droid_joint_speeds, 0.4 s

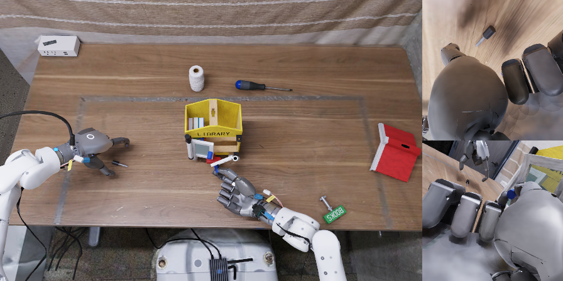R joints -77 -8 2 -113 79 -54 -6, 439 3 137, 53 69 49, -5 -55 83, 12, tips -33 -154 229, -28 -171 229, -14 -149 134, 6 -152 126, 27 -156 120. L joints 46 57 12 -77 42 -47 -19, 509 331 56, -4 -15 -99, 95 -30 1, 91, tips -56 118 234, -59 222 232, -9 137 133, 10 139 129, 36 142 125. Camera 108 25 1037, 43 -1 -90, -1 -100 0

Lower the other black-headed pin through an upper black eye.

[0.06, 0.28, 0.14, 0.06, 0.79, -0.15, -0.84, 1.00, 0.000, 0.000, 0.000, 0.000, 0.000, 0.000, 0.000, 0.000, 0.000, 0.000, 0.000, 0.000, 0.000, 0.000, 0.000, 0.00, 0.00, 0.00, 0.00, 0.00, 0.00, 0.00, 0.00, 0.000, 0.000, 0.000, 0.000, 0.000, 0.000, 0.000, 0.000, 0.000, 0.000, 0.000, 0.000, 0.000, 0.000, 0.000]
